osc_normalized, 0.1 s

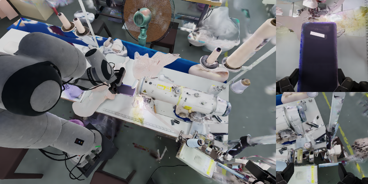R 349 -354 397, 48 2 -88, 2 -100 -1, 89. L 385 380 88, 11 -31 -95, -92 -38 2, 80. Camera 134 23 920, 34 26 -91, 61 -79 0

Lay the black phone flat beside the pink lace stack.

[0.000, 0.000, 0.000, 0.000, 0.000, 0.000, -1.00, 0.017, -0.070, -0.070, -0.006, 0.004, -0.015, 0.11]
